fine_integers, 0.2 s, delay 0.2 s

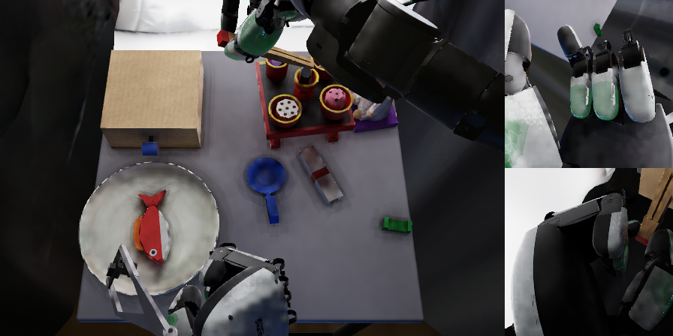R 542 24 216, -13 90 -41, -99 -15 -1, 15, tips 37 90 72, 38 50 77, 11 74 12, 24 73 -4, 37 72 -19. L 261 40 130, 14 5 -99, 42 -91 1, 34, tips 50 -104 60, 49 -45 64, 29 -76 1, 46 -71 -7, 57 -73 -27. Camera 149 0 702, 41 0 -91, 0 -100 0
54209,2378,21632,-16514,14129,10561,1525,3700,9039,7182,3782,4992,7742,1088,7429,1177,2415,7336,-352,3712,7222,-1899,26058,3968,12970,-30395,-6666,-2262,3436,4963,-10404,6040,4947,-4453,6411,2888,-7618,136,4627,-7142,-712,5708,-7275,-2741

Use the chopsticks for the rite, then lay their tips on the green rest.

53857,3067,20682,-16541,14077,10617,0,3707,9050,7178,3783,4983,7746,1094,7430,1182,2415,7336,-352,3717,7223,-1894,26052,3959,12951,-30382,-6647,-2246,4025,4965,-10352,6031,4946,-4507,6398,2887,-7618,135,4626,-7143,-712,5704,-7275,-2746
